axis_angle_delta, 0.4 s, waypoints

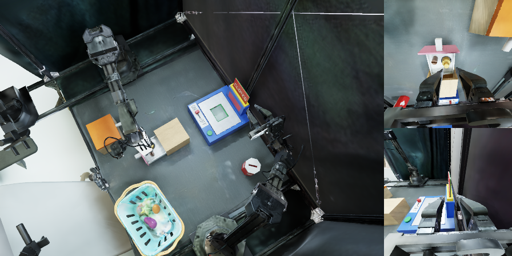R 381 -89 200, 2 100 0, 100 -2 0, 29. L -60 36 107, 4 3 -100, -7 100 3, 33. Camera -33 -301 1193, 15 26 -95, 86 -50 0

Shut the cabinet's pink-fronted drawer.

right position: 0.0 0.1 0.0; rotation: -0.94 -0.09 0.32 0.5; gripper: 3.0
left position: -4.8 -0.1 1.8; rotation: -0.20 -0.94 -0.26 6.3; gripper: 3.4
